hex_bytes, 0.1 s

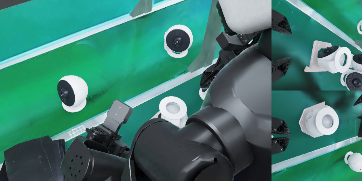R 227 820 687, -55 84 -6, -33 -15 93, 4. L -24 854 486, 35 78 52, 81 4 -59, 57. Camera 955, 0 78 63, 100 0 0

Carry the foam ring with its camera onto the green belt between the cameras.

7F37D28B68517D5774F6F8348318CF7A07E285B657
